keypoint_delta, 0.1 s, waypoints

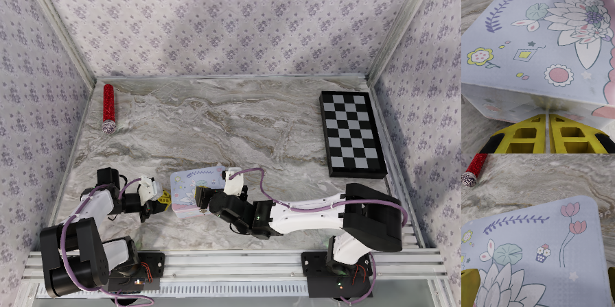R -49 841 374, -44 51 74, 88 41 23, 92. L -195 877 351, 86 44 25, 31 -6 -95, 0. Camera 952, -1 86 51, 100 1 0

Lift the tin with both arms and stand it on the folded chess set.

R512457503491485489472498495 L526459523508483495507481504
